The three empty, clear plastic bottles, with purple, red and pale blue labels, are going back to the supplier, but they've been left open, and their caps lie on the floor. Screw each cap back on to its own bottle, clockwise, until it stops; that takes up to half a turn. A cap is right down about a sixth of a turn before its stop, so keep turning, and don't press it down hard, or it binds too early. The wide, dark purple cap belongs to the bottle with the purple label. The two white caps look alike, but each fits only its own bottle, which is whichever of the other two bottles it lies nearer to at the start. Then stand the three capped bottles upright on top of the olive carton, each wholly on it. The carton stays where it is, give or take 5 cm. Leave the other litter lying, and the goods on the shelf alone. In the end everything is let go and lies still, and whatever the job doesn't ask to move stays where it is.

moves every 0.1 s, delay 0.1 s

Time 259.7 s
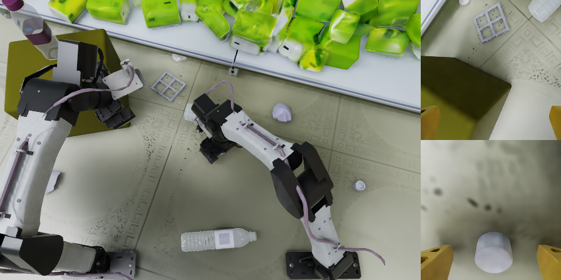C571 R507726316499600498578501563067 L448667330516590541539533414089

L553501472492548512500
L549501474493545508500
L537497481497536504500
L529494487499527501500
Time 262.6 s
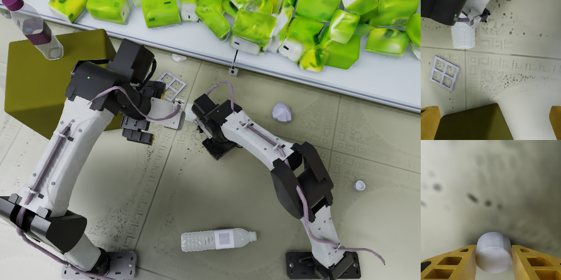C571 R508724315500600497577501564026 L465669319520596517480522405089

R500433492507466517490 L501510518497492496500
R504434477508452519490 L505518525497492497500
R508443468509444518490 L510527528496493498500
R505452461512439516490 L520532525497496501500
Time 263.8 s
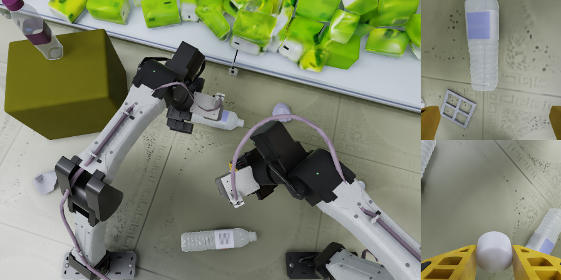C571 R515672280443582511450455574026 L490688334521596519478523405089

R501479457532452513490 L525530510499498500500
R499486467525463510490 L518525508
R498491475518472507490 L513521507
R496497486509482504490 L507516506500497501500
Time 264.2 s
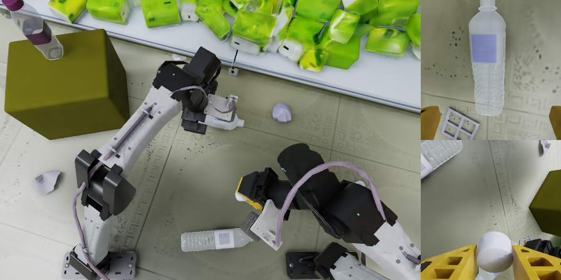C571 R517665270431571510435432534026 L497694335522596518478523405089

R495501492504488502490 L503513505500497501500
R495503495501493501490 L501512504500497501500
R496503496499495501490 L499513503499497502500
R496503496499496501490 L499513502498498502500
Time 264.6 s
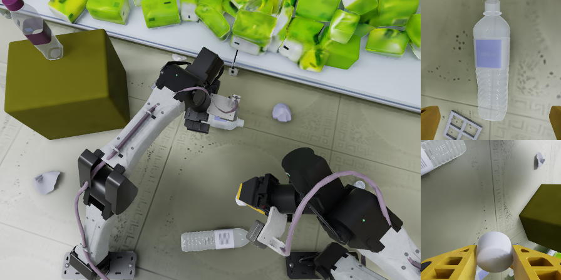C571 R517665269429570509434430527026 L498693336523595520479525406089

R496502497499496501490 L499514501498498502500
R497502498498497501490 L499513501498498502500
R497501499 L499512501
R498502500 L499509500
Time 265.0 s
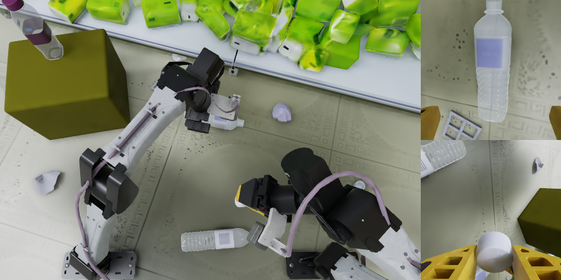C571 R516665267428569506434429525026 L498695336522596520480524405089

R499502501 L499505499
L500502499
hold
hold
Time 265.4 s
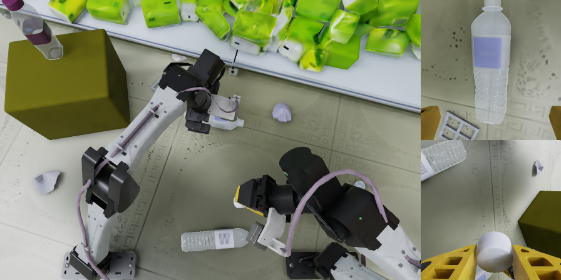C571 R516666267428569505434430525026 L498697336521596519480523405089

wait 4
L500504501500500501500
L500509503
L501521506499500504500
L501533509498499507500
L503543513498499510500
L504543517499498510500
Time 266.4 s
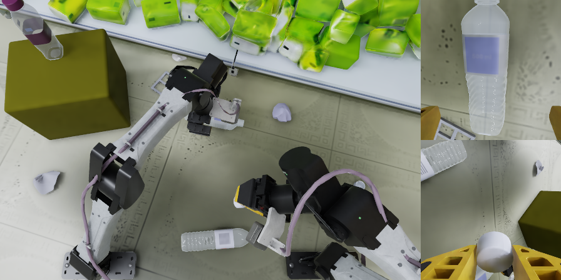C571 R516666267428570505434430525026 L498708338514598515479518404089

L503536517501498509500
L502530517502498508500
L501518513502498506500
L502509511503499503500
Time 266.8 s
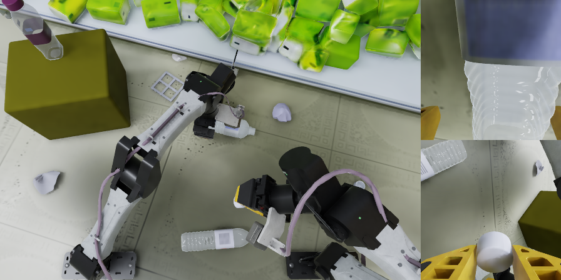C571 R516666267428570505434430525026 L499723342504599513479514403089

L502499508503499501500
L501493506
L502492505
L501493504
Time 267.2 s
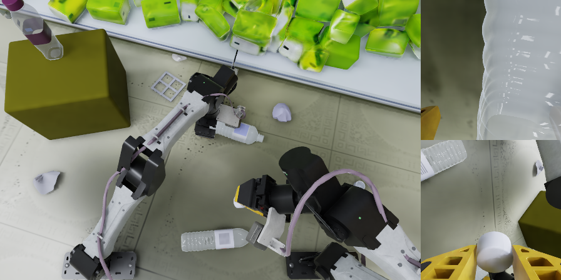C571 R516666267428570505434430525026 L499724343502599514479514403089

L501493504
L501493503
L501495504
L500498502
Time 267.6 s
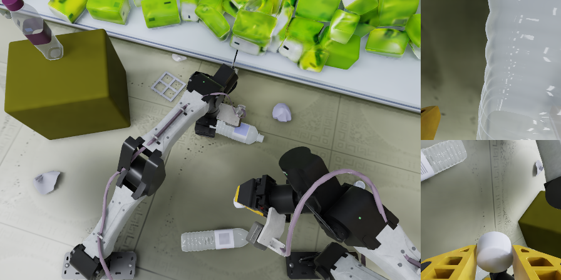C571 R516666267428570505434430525026 L499723343503599515479515403089

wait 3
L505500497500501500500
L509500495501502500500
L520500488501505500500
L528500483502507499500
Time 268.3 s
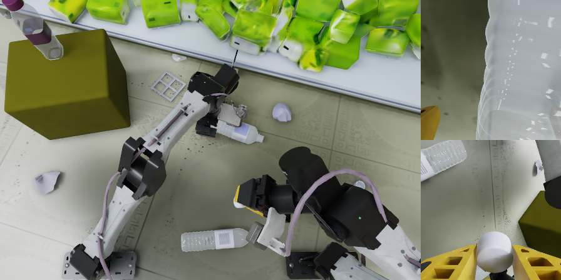C571 R516666267428570505434430525026 L501723342502599516478516404089

L533499480502509499500
L533500478502509499500
L524500482501507500500
L517500487501505500500
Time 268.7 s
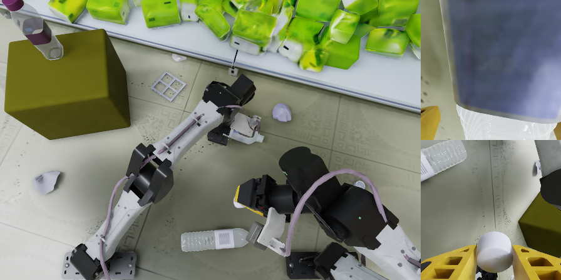C571 R516666267428570505434430525026 L512722335505598517468518407089

L508500494
L503500499
hold
L499500502
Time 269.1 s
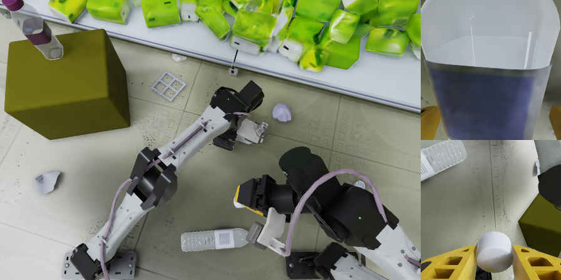C571 R516666267428570505434430525026 L515723333506598517466518408089

hold
hold
hold
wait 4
L498500500500500500460
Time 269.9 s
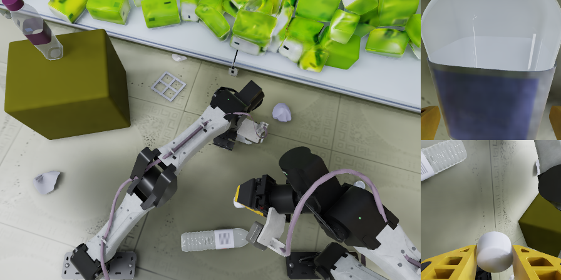C571 R516666267428570505434430525026 L515723333506598518466519408089

L499500500500500500460
L498500499500500500460
L498497500500500500465
L498498500500500500466
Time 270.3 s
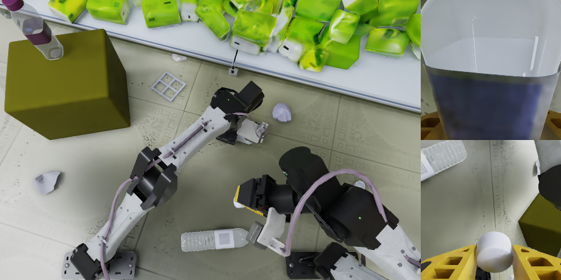C571 R516666267428570505434430525026 L515723333506598518466519408052

L498498500500500500466
L499498500500500500467
L497492498
L496487496
